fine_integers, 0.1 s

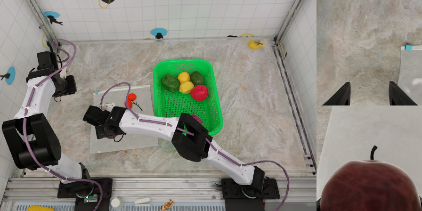R 231 230 48, 34 29 -89, 30 -94 -19, 68. L 365 396 143, 44 11 -89, 23 -97 0, 34. Camera -177 -10 947, 50 4 -87, 1 -100 -4
23059,23045,4807,-28090,-3730,-5626,6810,36455,39558,14332,-29818,-3535,-7093,3410

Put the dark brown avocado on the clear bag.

23296,22539,3932,-28379,-3345,-5988,4669,36443,39557,14334,-29817,-3547,-7094,3366
